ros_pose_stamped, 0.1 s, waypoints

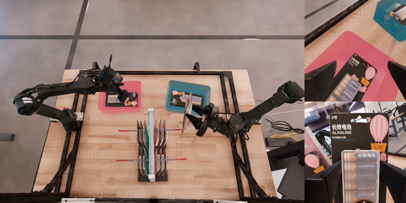R 1 -163 255, 47 88 2, 81 -42 -42, 56. L 187 160 127, 34 -60 -73, -78 -61 14, 79. Camera -312 -7 1026, 42 2 -91, 1 -100 -1
right_pose: {position: {x: 0.0005, y: -0.1626, z: 0.2547}, orientation: {x: -0.664, y: -0.224, z: -0.518, w: 0.491}}
right_gripper: {position: 0.0558}
left_pose: {position: {x: 0.1865, y: 0.1600, z: 0.1266}, orientation: {x: 0.847, y: -0.383, z: 0.297, w: 0.217}}
left_gripper: {position: 0.0788}

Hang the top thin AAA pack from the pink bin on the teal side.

right_pose: {position: {x: -0.0121, y: -0.1672, z: 0.2526}, orientation: {x: -0.648, y: -0.260, z: -0.514, w: 0.497}}
right_gripper: {position: 0.0148}
left_pose: {position: {x: 0.1859, y: 0.1653, z: 0.1204}, orientation: {x: 0.839, y: -0.428, z: 0.272, w: 0.195}}
left_gripper: {position: 0.0798}
